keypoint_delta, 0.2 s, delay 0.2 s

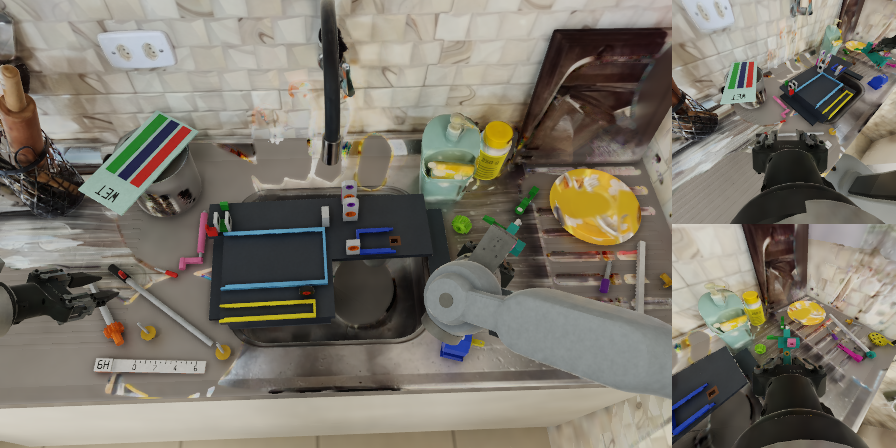R 285 844 402, 43 72 55, 78 1 -63, 16. L -377 794 320, 38 79 48, 79 -1 -62, 42. Camera 952, 0 88 48, 100 0 0

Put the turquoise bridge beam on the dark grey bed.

R401456504484499507463499533 L500500500503500497496500503
